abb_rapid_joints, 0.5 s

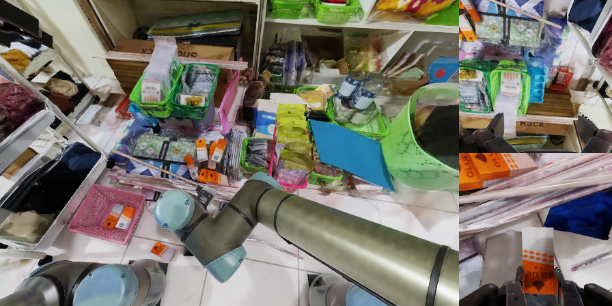R joints 142 -85 124 -134 -97 -100, 202 117 84, 14 -3 -99, -47 -88 -4, 35. L joints 91 -110 87 -101 -91 1, 440 441 551, 55 0 -84, -1 100 0, 87. Camera 77 0 750, 51 6 -86, 7 -100 -3
T_ROB_R: MoveAbsJ [141.8,-84.9,124.3,-133.8,-97.1,-99.8], vmax, fine, tool0;
T_ROB_R: g_MoveTo 34.7;
T_ROB_L: MoveAbsJ [91.0,-110.5,87.2,-100.5,-91.1,1.2], vmax, fine, tool0;
T_ROB_L: g_MoveTo 87.2;

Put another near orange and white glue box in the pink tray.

T_ROB_R: MoveAbsJ [142.2,-86.1,122.5,-131.0,-97.3,-99.5], vmax, fine, tool0;
T_ROB_R: g_MoveTo 34.5;
T_ROB_L: g_MoveTo 87.3;
